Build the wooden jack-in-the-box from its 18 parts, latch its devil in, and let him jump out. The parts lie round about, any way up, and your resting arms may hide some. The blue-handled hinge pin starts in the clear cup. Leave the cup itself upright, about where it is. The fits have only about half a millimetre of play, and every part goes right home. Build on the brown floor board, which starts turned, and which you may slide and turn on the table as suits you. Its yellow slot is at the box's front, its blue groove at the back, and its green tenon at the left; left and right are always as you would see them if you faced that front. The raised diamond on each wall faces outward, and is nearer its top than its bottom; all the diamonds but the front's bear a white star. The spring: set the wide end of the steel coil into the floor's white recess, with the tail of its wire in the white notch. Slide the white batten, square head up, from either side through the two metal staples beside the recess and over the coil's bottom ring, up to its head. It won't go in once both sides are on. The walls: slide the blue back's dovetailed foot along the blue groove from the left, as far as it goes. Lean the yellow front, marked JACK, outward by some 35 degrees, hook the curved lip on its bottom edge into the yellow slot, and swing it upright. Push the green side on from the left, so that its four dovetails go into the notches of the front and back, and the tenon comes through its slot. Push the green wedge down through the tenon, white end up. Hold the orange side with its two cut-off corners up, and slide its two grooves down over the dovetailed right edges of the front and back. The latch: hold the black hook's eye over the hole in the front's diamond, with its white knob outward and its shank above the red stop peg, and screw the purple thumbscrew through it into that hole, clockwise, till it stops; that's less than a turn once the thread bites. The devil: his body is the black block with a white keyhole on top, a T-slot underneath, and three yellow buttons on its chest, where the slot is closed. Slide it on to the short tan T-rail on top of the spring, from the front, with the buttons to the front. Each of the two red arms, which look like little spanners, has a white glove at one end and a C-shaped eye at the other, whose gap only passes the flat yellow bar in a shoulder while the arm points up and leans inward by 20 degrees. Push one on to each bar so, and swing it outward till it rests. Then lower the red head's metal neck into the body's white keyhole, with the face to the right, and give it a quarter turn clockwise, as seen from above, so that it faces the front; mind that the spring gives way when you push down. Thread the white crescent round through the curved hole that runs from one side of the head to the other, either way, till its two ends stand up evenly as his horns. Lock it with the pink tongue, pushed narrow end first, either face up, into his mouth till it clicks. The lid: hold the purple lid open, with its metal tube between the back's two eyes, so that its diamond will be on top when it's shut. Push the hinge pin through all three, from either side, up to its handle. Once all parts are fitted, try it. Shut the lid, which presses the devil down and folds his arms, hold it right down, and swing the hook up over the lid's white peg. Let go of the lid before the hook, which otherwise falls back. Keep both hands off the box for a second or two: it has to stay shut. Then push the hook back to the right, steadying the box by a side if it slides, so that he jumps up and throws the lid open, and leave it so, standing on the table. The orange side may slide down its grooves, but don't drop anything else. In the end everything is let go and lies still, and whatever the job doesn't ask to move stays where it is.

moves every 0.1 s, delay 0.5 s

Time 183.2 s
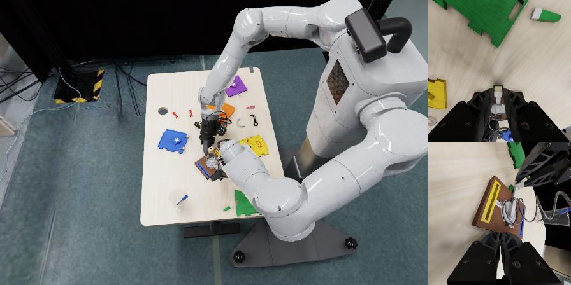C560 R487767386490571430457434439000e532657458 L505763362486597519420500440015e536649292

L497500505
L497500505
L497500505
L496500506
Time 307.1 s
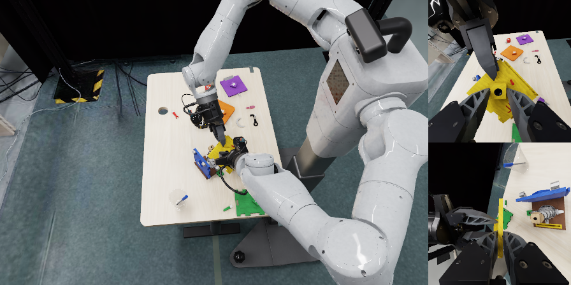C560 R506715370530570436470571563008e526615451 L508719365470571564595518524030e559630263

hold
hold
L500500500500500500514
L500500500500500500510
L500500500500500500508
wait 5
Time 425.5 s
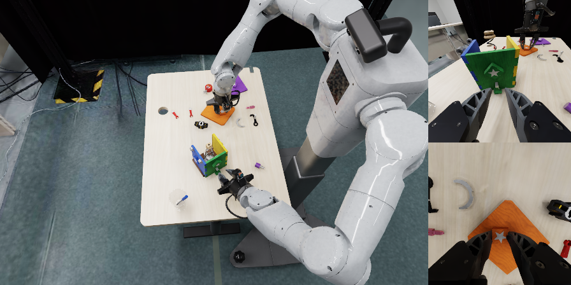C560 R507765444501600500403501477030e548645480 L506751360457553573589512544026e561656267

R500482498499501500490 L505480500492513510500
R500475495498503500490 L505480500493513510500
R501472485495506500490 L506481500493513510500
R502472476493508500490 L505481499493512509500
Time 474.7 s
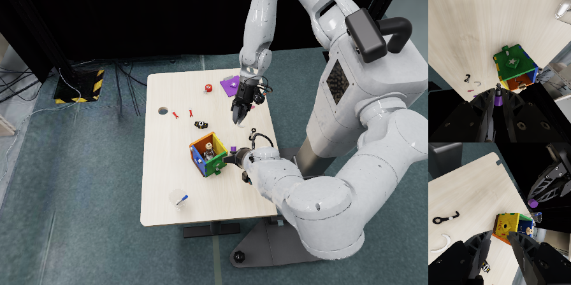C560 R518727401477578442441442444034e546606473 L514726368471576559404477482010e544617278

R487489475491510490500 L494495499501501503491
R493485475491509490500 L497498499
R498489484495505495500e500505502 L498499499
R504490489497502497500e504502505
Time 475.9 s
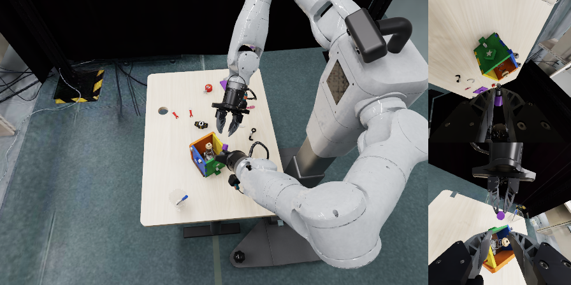C560 R506713380476565428411455489034e544613475 L505719366465564568409458493010e548615275

R504496497
R503496498499501499500
R503496497
R503497497
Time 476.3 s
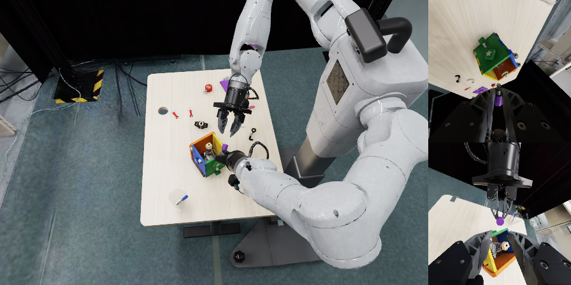C560 R508710378476564427411456491034e545612476 L505719366465564568410458493010e548615275

R502498498
hold
hold
hold
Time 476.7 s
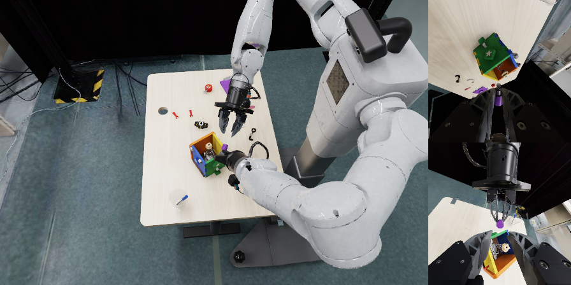C560 R509708377476564427410457492034e546611476 L505719366465564568410458493010e548615275

hold
hold
hold
hold
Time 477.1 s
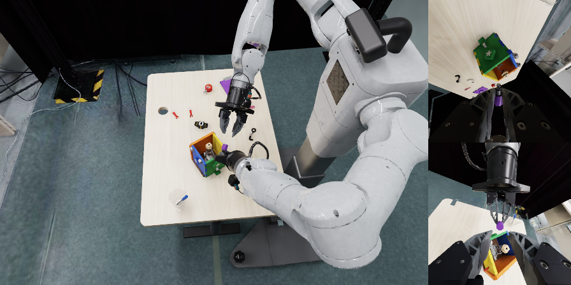C560 R509708376476564427410457492034e546611476 L505719366465564568410458493010e548615275

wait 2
R499503496501501499500
R498507492
R497509489502501500500
R497510490
R498509490
R498507494501501500500
R498505496
R499504495
R499505496
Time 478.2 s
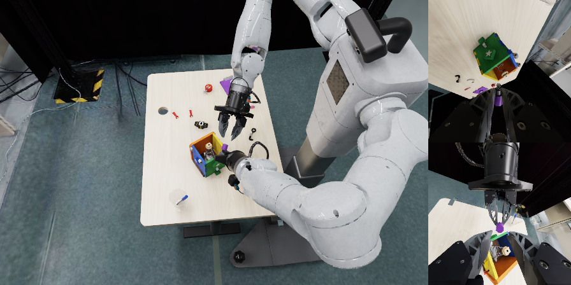C560 R508710373475565429410458493034e542612473 L505719366465564568410458493010e548615275

R499505497
R498504498
R498503497
R498503497
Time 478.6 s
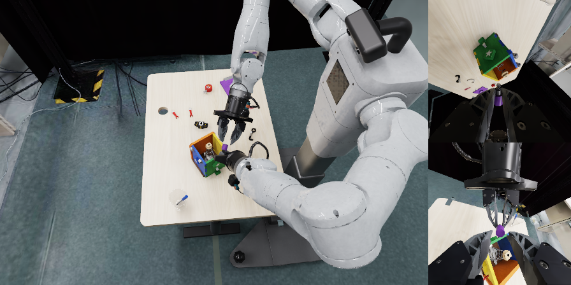C560 R507712370474566429410458494034e539613470 L505719366465564568410458493010e548614275

R499503497
R499502499500500500466
R499501500500500500466
R499501500500500500479
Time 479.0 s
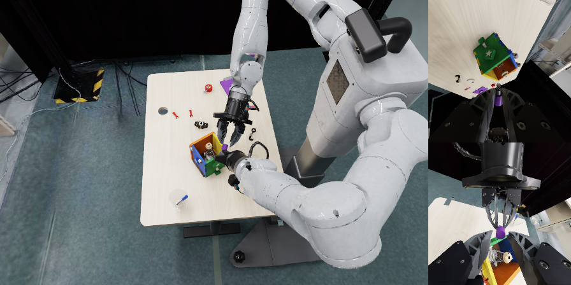C560 R507714369474566429410458494034e537614468 L505719366465564568410458493010e548614275

R500501500500500500483
R500501500500500500483
R500501501500500500483
hold
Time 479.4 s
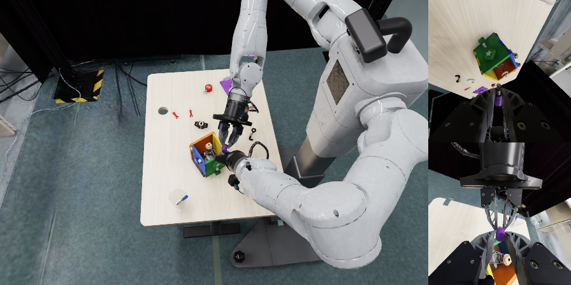C560 R507714368474566429410458494020e536614467 L505719366465564568410458493010e548614275

hold
hold
hold
L500500501500500500514
L500500501500500500510
L500500500500500500507
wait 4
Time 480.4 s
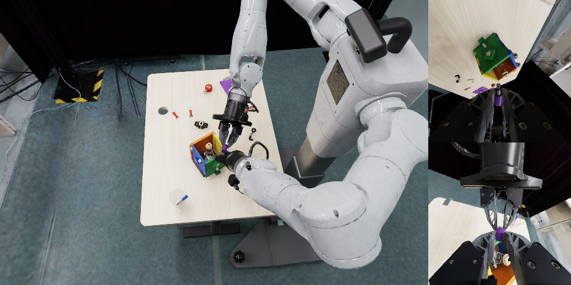C560 R507714368474566429410458493018e536614467 L505718366465564568410458493015e548614275

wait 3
R501505506499500501490 L502498498
R502509512498500502490 L503496495
R504516523496501505490 L505491490
R505519529495501508490 L506487487
R506517523497502504490 L504490491
R505512520495502507490 L504492492501498499507
R504508522492501513490 L507492491502497497507
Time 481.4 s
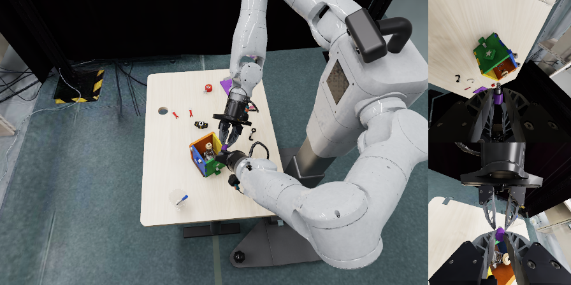C560 R507715369474565428410456494018e537615468 L505718365465564568410458493019e549614275

R507512528491503513490 L507497495505495493500
R506509526491503514490 L507502501507493490500
R506508525491503514490 L507508505507491488500
R506509525491503514490 L506509507508490487500
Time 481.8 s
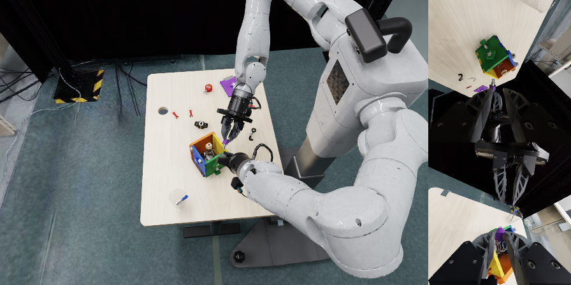C560 R508720378466556424416446498018e541621474 L507714361465564568409458492020e553611271

R506511525491503514490 L506510509509490486500
R506511524491503513490e505533500 L506511508509490485500
R506521523493503511490 L506511508508491486500
R506529523494502509490 L505510507508491487500
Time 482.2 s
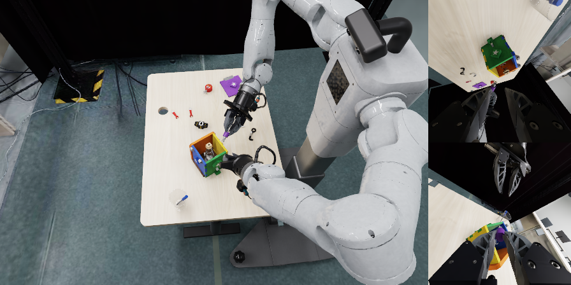C560 R509722387454536419430429508018e545630479 L510714360466563570406470482025e556612268

R506524513497500505490 L504507505505494492500
R505526511499500503490 L503506505504495492500
R503528512497501504490e509533493 L503506506505494490500
R505530512498500503490e513533495 L504507506505494491500
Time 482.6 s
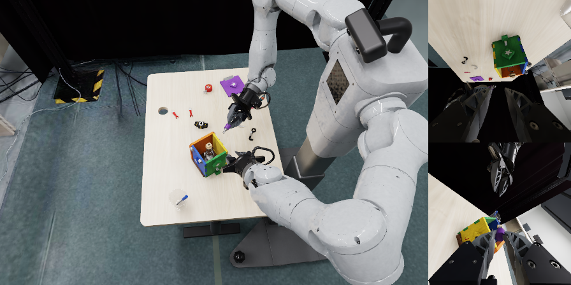C560 R510724397445513418448418522018e547642480 L513717363468561573406492466025e555617268

R504524511499501502490 L505509506506493489500
R502519508499501502490 L506510508508492486500
R502511503 L506510508508491485500
R501505499e513506506 L506511509508491485500
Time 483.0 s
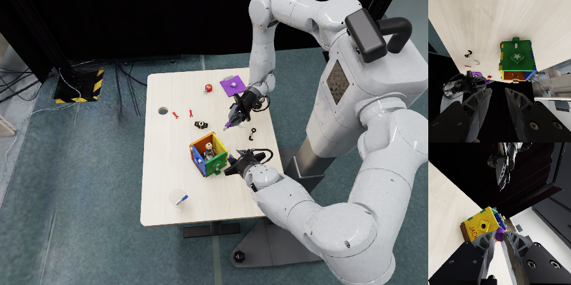C560 R512734404443504418456415527018e547654476 L514720366470560574410509457025e554622268

R499500498e515503509 L507511509508492485500
R497498502 L507511509507492485500
R498499500 L506511508507491485500
R499499499 L507510509507492485500
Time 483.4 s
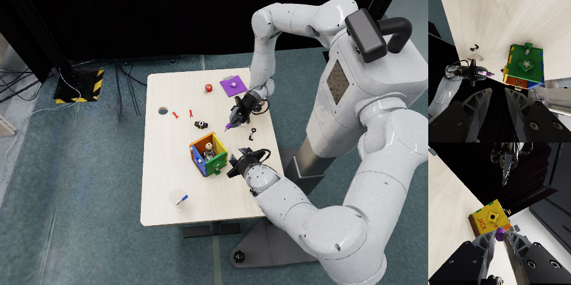C560 R513743409442501419459414529018e550664474 L517723368472557577419529449025e553627268

Re509502505 L507511509507492484500
Re510502506 L506511509507492484500
R497499501 L507511509507492484500
L507511509507492484500
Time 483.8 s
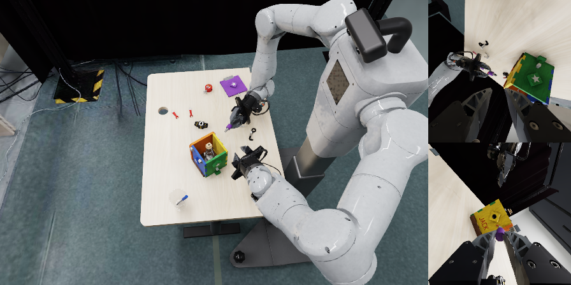C560 R514743409442501418459414529018e554665476 L519727372474555580435551444025e552633269

L507511509507493484500
L506511509507493484500
Re508502504 L506510509507492484500
Re510502505 L507510509507493484500
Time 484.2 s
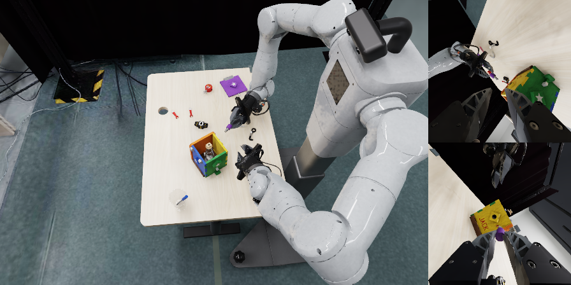C560 R514743409442501418458414529018e556665477 L521731375476552582457570443025e551639270

R499499502 L507511509506493484500
L506511508506493484500
L507510509507493483500
L506511509506493483500
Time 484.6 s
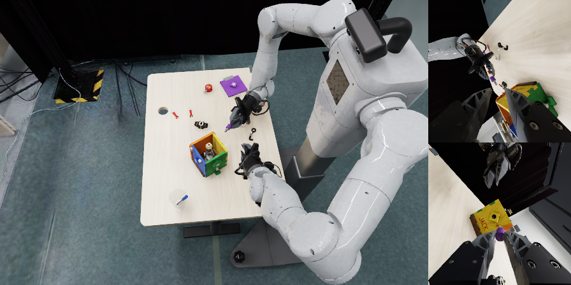C560 R513743408442501418458414529018e557665477 L524735379479549585481583447025e551645271

L507511509506494483500
L507510509506494484500
Re508502503 L506511509506493484500
Re509502503 L506510509506493483500
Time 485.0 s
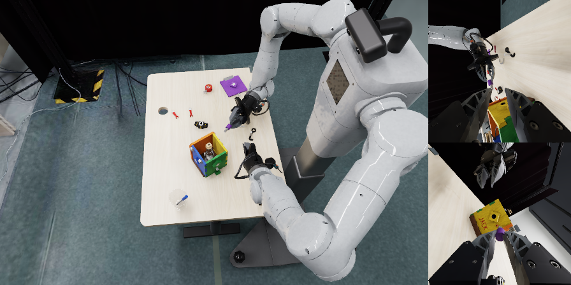C560 R513743409442501419459414529018e559666478 L527739382481546587507589455025e551651272

L507511509506494482500
L506510509506494483500
L506511509506494483500
L506511509506494483500
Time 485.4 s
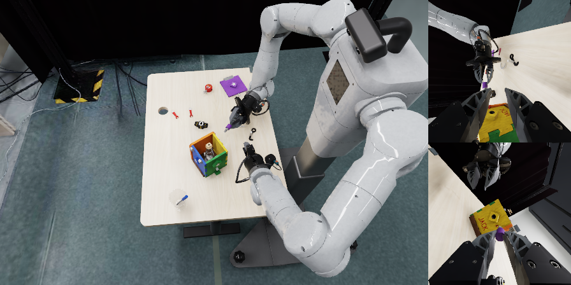C560 R513743408442500418459414529018e559666478 L529743385483542589533587465025e551657275

L507511509505495483500
L507511509505495482500
L506510509505495482500
Re506502502 L506511508505495483500
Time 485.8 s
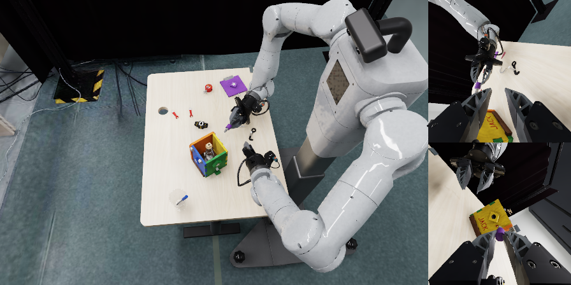C560 R513743409442500419459414529018e561666479 L532747389485539591557578476025e552662277

Re507502502 L506510508505495483500
L507511509505495482500
L507510509505496482500
L507511509505496483500
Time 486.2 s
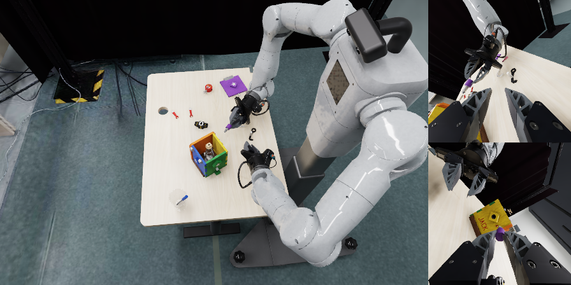C560 R513743409442500419459414529018e561666479 L534751392487535593577562487025e553668281

L505510508504496484500
L506509507504496485500
L504507505503497489500
L504506505502498491500
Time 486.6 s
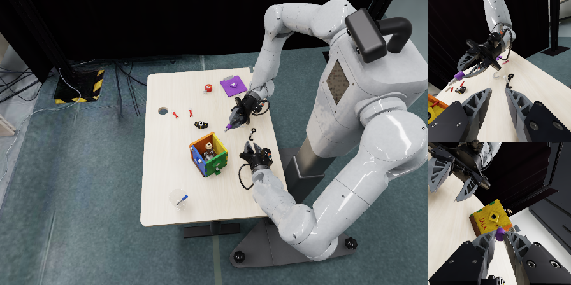C560 R513743409442500419459414529018e563667480 L537755396489531594592540497025e554673284

L502504505502499492500
L502504504502499493500
Re506502502 L502504503502498494500
Re506502502 L502503503501499495500
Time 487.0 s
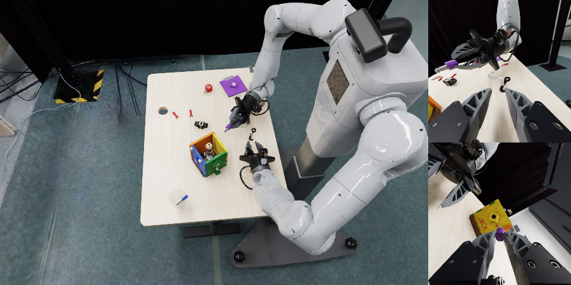C560 R513743409442500419459414529018e563667480 L539759398490528596598519504025e555677288

L503503503501499495500
L501503503502499495500
L502502502501499497500
hold
